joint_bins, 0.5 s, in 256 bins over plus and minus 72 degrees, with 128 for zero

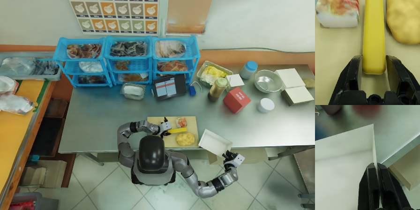R joints 41 -38 -76 3 59 53 43, 80 -460 81, 85 -23 -46, -42 -84 -34, 2. L joints -70 27 -50 -22 -88 65 22, 210 -104 56, 14 -74 -66, -98 -19 1, 27. Camera -166 -6 1124, 47 -1 -88, 2 -100 2

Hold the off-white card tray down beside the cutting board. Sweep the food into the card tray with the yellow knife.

141 141 139 132 113 101 169 0 127 126 128 130 128 128 127 0
